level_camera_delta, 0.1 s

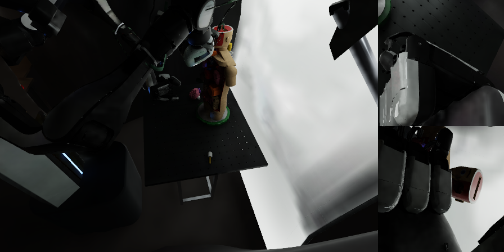R 2 240 608, 34 -21 92, -18 -97 -16, 86, tips 45 137 77, 52 25 83, 28 80 14, 41 79 -2, 54 79 -14. L -64 545 676, 68 73 10, -10 22 -97, 55, tips 37 -115 76, 38 -34 79, 23 -73 15, 37 -72 0, 52 -72 -12. Camera 630, -1 76 65, 100 2 0

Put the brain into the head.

R504507504499502504498t500500500i500500500 L530508517489490502506t500500500i500500500l500500500
